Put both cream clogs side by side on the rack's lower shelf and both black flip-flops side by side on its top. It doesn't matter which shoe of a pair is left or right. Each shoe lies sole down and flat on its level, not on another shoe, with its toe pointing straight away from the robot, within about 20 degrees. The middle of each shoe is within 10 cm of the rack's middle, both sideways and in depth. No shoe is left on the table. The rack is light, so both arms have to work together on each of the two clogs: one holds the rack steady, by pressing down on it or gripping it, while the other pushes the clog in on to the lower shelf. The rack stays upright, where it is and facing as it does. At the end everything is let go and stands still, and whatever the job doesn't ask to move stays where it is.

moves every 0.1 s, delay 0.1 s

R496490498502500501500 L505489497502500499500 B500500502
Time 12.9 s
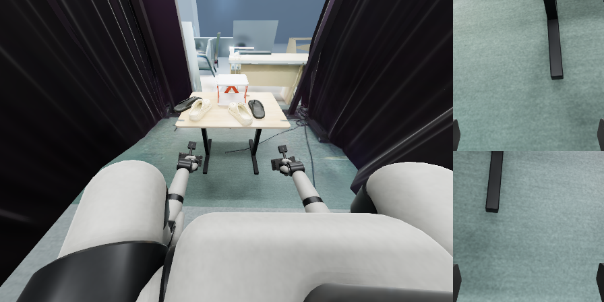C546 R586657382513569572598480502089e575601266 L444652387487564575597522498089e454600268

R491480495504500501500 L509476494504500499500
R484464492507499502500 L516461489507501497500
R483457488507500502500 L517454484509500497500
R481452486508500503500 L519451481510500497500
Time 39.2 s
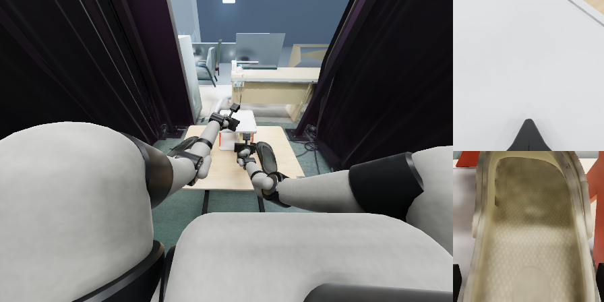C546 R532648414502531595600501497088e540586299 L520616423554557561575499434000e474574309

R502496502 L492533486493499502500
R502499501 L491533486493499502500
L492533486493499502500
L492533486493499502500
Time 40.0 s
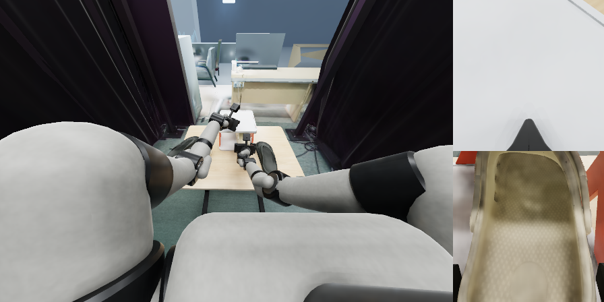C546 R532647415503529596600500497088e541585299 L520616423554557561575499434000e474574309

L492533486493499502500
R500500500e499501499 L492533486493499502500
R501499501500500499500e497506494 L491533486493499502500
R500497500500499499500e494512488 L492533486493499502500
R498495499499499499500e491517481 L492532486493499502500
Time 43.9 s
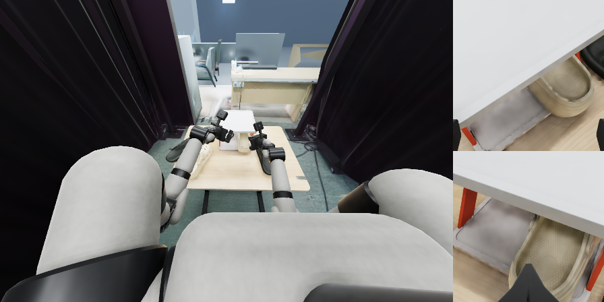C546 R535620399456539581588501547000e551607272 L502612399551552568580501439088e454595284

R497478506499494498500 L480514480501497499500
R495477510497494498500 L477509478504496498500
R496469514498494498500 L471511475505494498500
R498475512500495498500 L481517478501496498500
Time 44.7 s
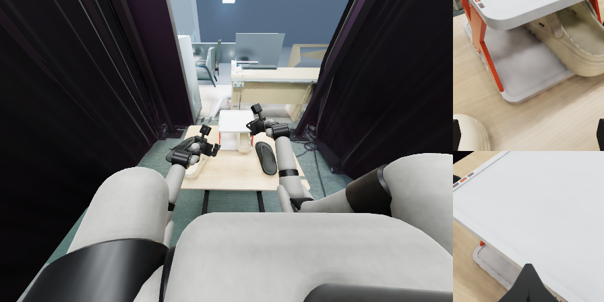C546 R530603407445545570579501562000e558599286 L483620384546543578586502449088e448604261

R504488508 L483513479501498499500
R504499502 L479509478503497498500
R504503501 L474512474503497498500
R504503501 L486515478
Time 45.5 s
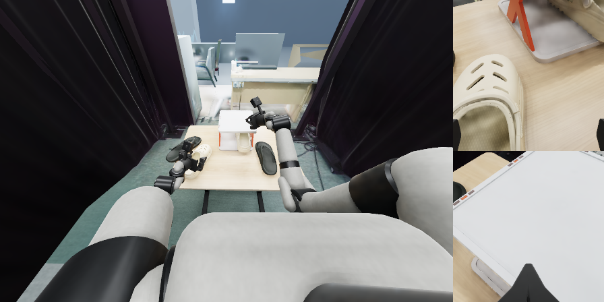C546 R530598410444546569578499563000e559595291 L465627369540536585590502457088e448606240

L483513480500498499500
L478510479502497498500
L474513476502497498500
L484516478500498498500
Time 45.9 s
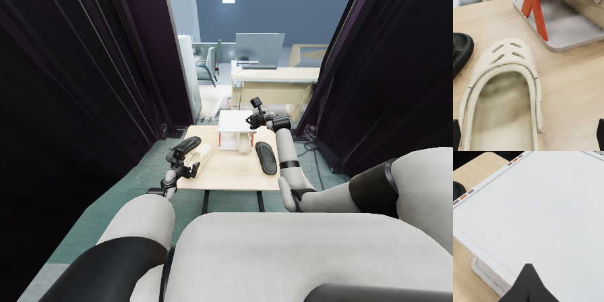C546 R530598410444546569578500563000e559595291 L455631361537531587592502460088e448605231

L487512483500498498500
L489507486501498498500
L488507487501498498500
L492508488
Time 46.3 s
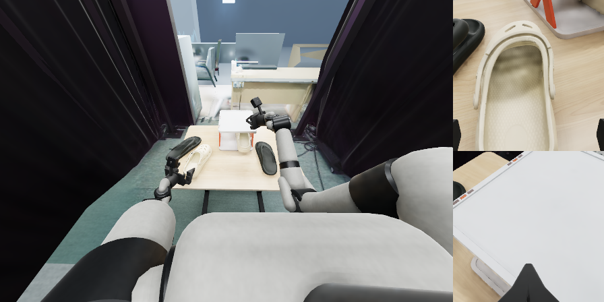C546 R530598410444546569578500563000e559595291 L450634356535529589593502463088e449605226

L493506491
L494504492500500499500
L495504493501499499500
L496505493
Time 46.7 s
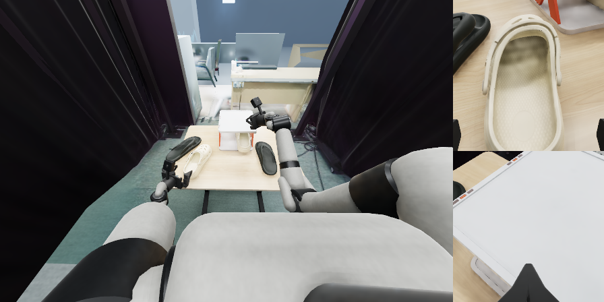C546 R530599410444546569578499563000e559595291 L447635354534528590593501464088e450604224

L495506492
L495504493
L498503495
L500502497
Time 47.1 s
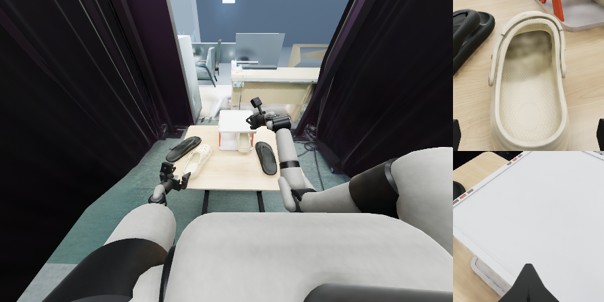C546 R530599410444546569578499563000e559595291 L446636352534528590594501465088e451604223

L500501498
L500501498
L500501498
L500502498
L500502498
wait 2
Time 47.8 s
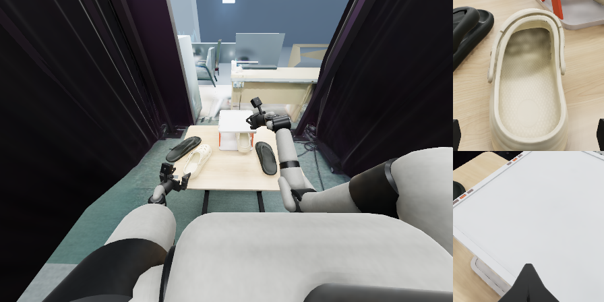C546 R530599410444546569578499563000e559594291 L445637351534528590593500464088e451604224

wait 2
R493506509498500499500 L503509509499500500500
R486514517496500497500 L505519518498500500500
R480516523494500495500 L507519523
R476508526496499495500 L504510524500500502500
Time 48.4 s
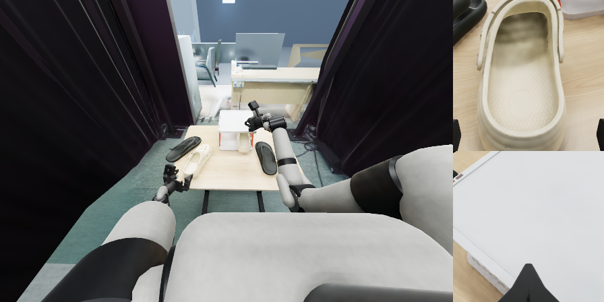C546 R528608414447554566579502562000e557591295 L448644355536530588593497463088e451605227

R480501520499499497500 L501506518
R486502514499500498500 L502506516
R491509512498501498500 L503507518
R492515509 L506508520
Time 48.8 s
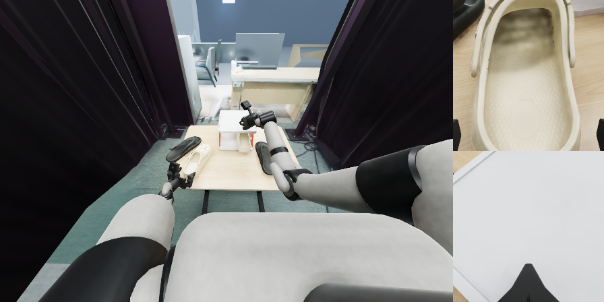C546 R523611420449558563578501562000e554584302 L449648360536531588593498463088e451607233

R492512506 L504505520
R497512502 L501501514
R500514498499500499500 L500498507
R502519494497501499500 L499498503500499501460
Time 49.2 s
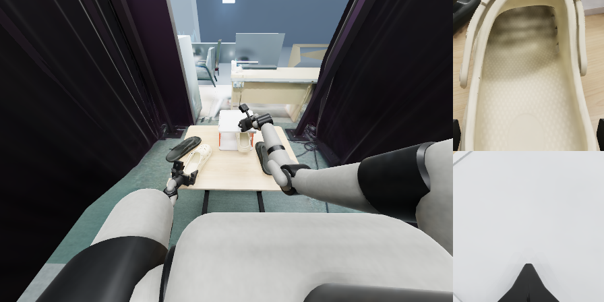C546 R521615422449558563578500563000e552581304 L451650365536530588593498463088e451608239

R504525491495501499500 L499498502500499501460
R504530488494501499500 L500498502500499501460
R505536486492502499500 L499498502500499501460
R506536486492502499500 L506487501500499501460
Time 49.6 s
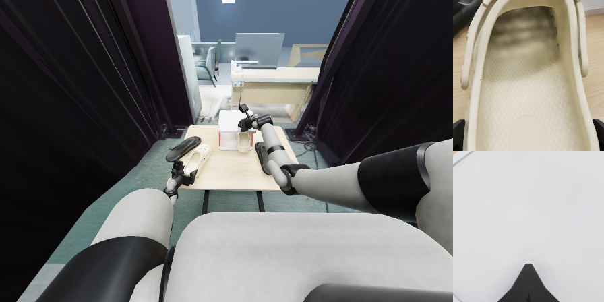C546 R521615422449558564578500563000e552581304 L451650366535530589593498464079e451608239

R506535486492502499500 L512476499500499501460
R506535486492501499500 L525478496502498501490
R506535486492501499500 L533492492501497500490
R506535486492501499500 L538502488500496499490
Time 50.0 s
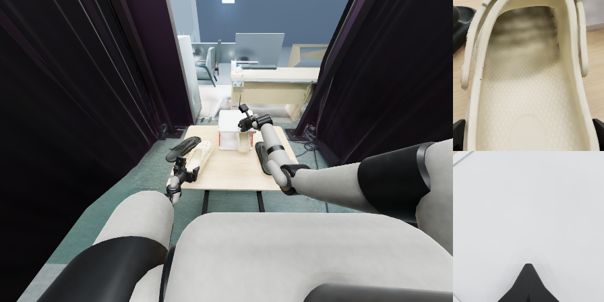C546 R521616423449558564578500563000e552581303 L459644365532530590594499467079e454608235

R506535486493502499500 L536500489500495499490
R506535486493502499500 L534496492501495500490
R506535486492501499500 L536496493502496499490
R506535486492501499500 L523495496502497499490
